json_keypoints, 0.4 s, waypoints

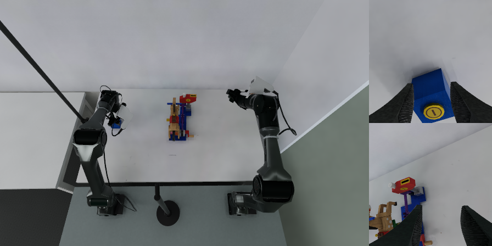R 379 -259 330, 67 20 -71, -20 -88 -44, 42. L 412 310 77, 4 10 -99, -93 37 0, 41. Camera -120 -36 980, 50 -1 -87, 0 -100 1
{"right": {"points": [298.7, -284.0, 415.7, 385.4, -232.2, 343.9, 373.2, -286.5, 316.8]}, "left": {"points": [406.7, 297.9, 196.1, 383.7, 321.4, 76.8, 440.0, 298.8, 76.9]}}

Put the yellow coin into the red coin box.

{"right": {"points": [298.5, -284.1, 416.4, 385.0, -231.8, 344.6, 372.8, -286.5, 317.2]}, "left": {"points": [405.0, 299.1, 203.2, 384.7, 325.4, 84.1, 439.9, 302.9, 84.6]}}
